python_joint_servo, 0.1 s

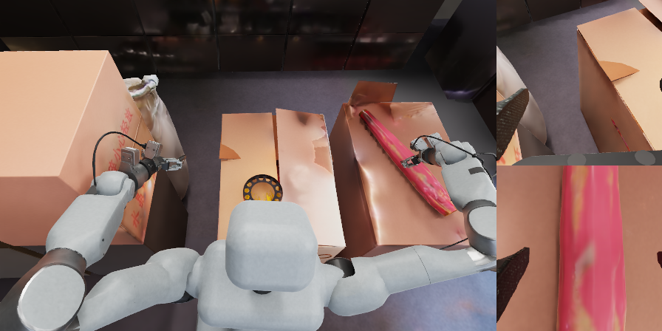R joints 89 29 -151 72 72 -21 -31, 566 -642 872, 52 -13 -84, 43 -82 39, 100. L joints 39 66 7 -133 -130 1 22, 413 324 1042, 77 -23 -60, -27 -96 3, 100. Camera -105 34 1861, 51 2 -86, 6 -100 1
right.servo_j([1.556, 0.500, -2.628, 1.250, 1.264, -0.367, -0.544])
right.gripper.move(0.100)
left.servo_j([0.688, 1.156, 0.116, -2.326, -2.270, 0.015, 0.385])
left.gripper.move(0.100)

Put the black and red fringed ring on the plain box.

right.servo_j([1.515, 0.619, -2.525, 1.302, 1.270, -0.364, -0.609])
